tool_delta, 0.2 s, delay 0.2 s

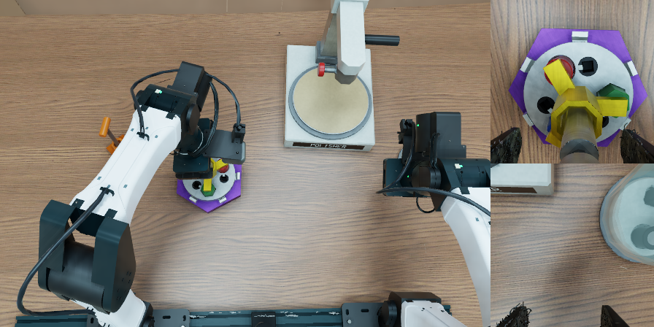R 304 779 246, 3 95 31, 100 -2 -3, 42. L -78 793 286, 18 98 1, -1 1 -100, 62. Camera 903, 1 94 33, 100 -1 0

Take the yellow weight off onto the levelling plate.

R500500500500500500499 L500504528498499499501
